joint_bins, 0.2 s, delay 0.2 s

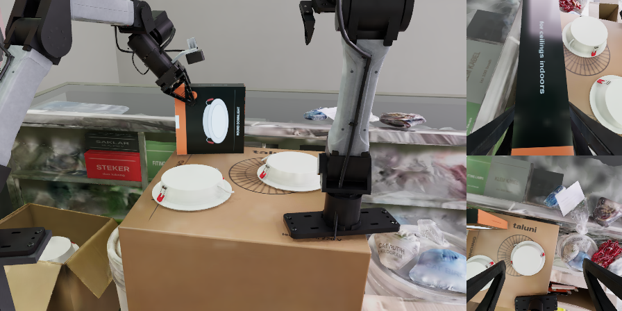R joints -14 77 99 -84 -5 -11, 274 -360 301, 47 -2 -88, -2 -100 1, 98. L joints -33 129 123 -61 34 51, 383 -51 149, -4 -64 -76, -100 3 3, 57. Camera -573 -47 375, 92 -11 -38, -12 -99 0

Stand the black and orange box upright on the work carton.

128 128 128 128 128 128 255 128 129 132 126 129 128 69
